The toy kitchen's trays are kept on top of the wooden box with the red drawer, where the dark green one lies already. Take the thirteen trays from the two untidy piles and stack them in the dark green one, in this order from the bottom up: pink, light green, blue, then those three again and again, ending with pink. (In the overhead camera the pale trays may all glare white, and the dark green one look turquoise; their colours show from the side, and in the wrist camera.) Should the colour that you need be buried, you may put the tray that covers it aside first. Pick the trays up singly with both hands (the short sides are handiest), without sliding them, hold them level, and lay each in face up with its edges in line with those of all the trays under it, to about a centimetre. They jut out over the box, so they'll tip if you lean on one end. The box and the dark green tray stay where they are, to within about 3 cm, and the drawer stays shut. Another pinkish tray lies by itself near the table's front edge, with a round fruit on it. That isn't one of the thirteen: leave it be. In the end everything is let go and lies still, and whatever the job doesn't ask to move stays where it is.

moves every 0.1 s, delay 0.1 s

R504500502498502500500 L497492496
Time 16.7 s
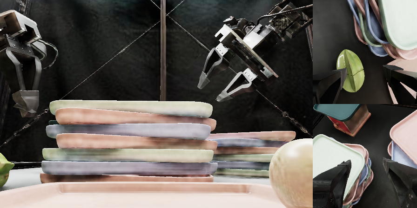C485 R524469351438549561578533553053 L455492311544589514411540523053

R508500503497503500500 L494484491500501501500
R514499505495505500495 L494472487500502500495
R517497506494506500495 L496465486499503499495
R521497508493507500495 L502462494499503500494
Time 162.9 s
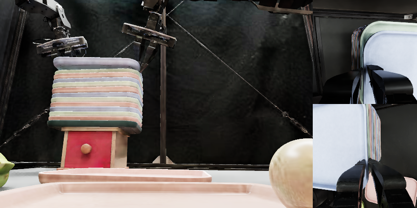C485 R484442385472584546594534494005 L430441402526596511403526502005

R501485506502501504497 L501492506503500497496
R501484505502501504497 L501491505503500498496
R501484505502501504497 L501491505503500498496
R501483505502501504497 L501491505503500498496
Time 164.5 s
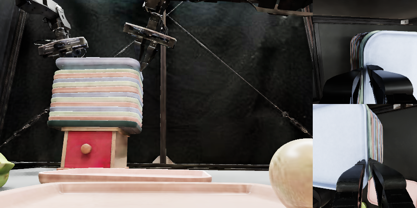C485 R484439388470583547593537494005 L431439404529595514404528503005

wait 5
R500504501501501499497 L500505500
R500507501 L499509501501500500496
R500510500502501499497 L500513501502501500496
R500513500 L500514500
R499509499 L500509499
R500506499 L500506498
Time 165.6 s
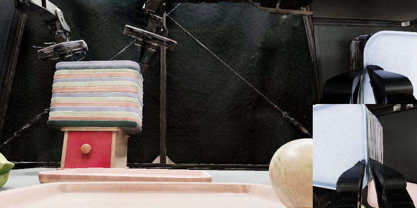C485 R484440389470582549592538494005 L431442405529594516404529503005

R500504498500500499514 L500504498500501500514
R500504498500500499510 L500504498499501500509
R500507498500500498506 L500502499500501500506
R500514496500499496500
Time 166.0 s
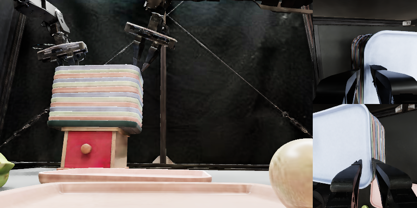C485 R484438389468580550591541493015 L430443405529595515404528503014

R500515497499499496500
R499513496499499496500
R500506496499499497507 L500498500500500499508
R500502497499499498507 L500496500500500499508
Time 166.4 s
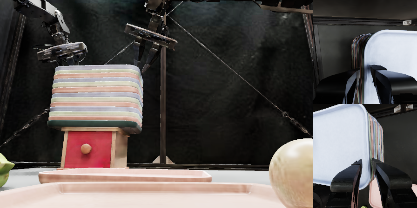C485 R484439389470581550592539493016 L430444405529595515404528504015

R500492498500499499508 L497490500500500500508
R501483499500499500505 L495483500501500500505
R506483496 L493476492
R511486492500500500500 L491472483
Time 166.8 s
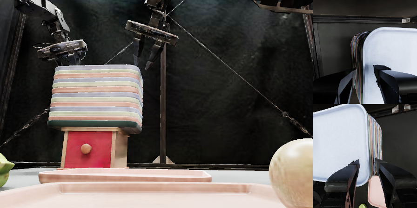C485 R485436388470581550592538493024 L430441403529595514404529505024

R517493488 L491472470501500499500
R523497484501501501500 L493476461
R524506481 L497484452
R524513479501501501500 L500494447499501501500
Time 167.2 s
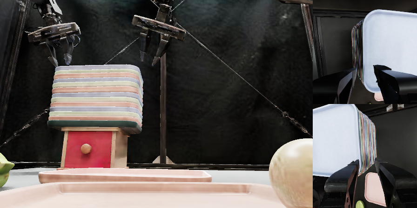C485 R491435384471581550592538492025 L427433393530594515405530505024

R523523476501501501500 L504504444
R522528474 L507511443498502501500
R521534472500501501500 L511522445498502501500
R519538471500501500500 L514530448498502502500
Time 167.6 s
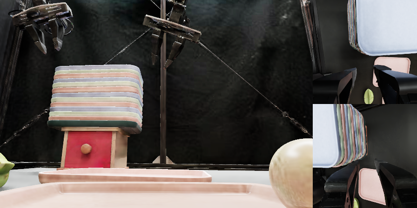C485 R499443375471581551591540490025 L429434372530594513405530506024

R519543470501501500500 L517538452499502502500
R518546470501501500500 L520543454500503502500
R517547469 L522549459500503502500
R516549469501501499500 L523552463500503502500
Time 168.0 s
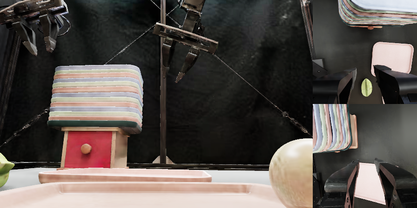C485 R506457365471580552590541488025 L435446354530595511405530508024

R516550469 L524555468500503502500
R515552469501501499500 L524557472500502502500
R515551470 L525560477500502502500
R515553471502500499500 L525562480500502502500
